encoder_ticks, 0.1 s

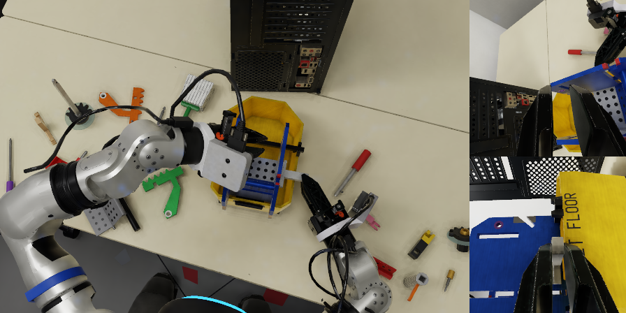R joints -26 -3 -41 13 98 74 -17, 347 -75 108, 72 69 -1, -2 1 -100, 8. L joints -90 67 -48 -15 -42 30 -45, 325 12 280, 45 -73 -51, -75 0 -66, 15. Camera 81 -28 942, 31 10 -95, 30 -96 0
1752,2015,1580,2195,3166,2890,1854,8,1020,2813,1497,1882,1573,2388,1539,15

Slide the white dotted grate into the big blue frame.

1751,1996,1573,2211,3170,2896,1864,0,1020,2813,1497,1882,1573,2388,1539,15
